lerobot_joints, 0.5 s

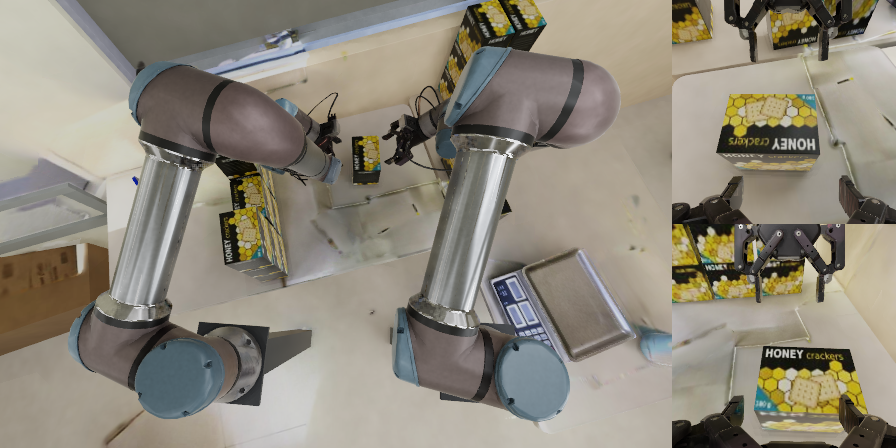R joints 80 -24 91 -143 -51 69, 650 -132 177, -2 64 -77, 100 5 1, 88. L joints 72 -22 92 -175 -116 -116, 642 26 174, 5 -49 -87, -100 -3 -4, 88. Camera 83 1 1175, 29 4 -96, -1 -100 -4
{"right_j1.pos": 79.5, "right_j2.pos": -24.3, "right_j3.pos": 90.5, "right_j4.pos": -142.6, "right_j5.pos": -51.3, "right_j6.pos": 68.6, "right_grip.pos": 100, "left_j1.pos": 72.0, "left_j2.pos": -22.5, "left_j3.pos": 92.0, "left_j4.pos": -174.7, "left_j5.pos": -116.4, "left_j6.pos": -116.4, "left_grip.pos": 100}

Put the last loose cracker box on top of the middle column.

{"right_j1.pos": 78.8, "right_j2.pos": -21.8, "right_j3.pos": 87.2, "right_j4.pos": -141.2, "right_j5.pos": -51.5, "right_j6.pos": 68.4, "right_grip.pos": 100, "left_j1.pos": 72.0, "left_j2.pos": -19.4, "left_j3.pos": 87.6, "left_j4.pos": -173.2, "left_j5.pos": -117.8, "left_j6.pos": -116.1, "left_grip.pos": 100}
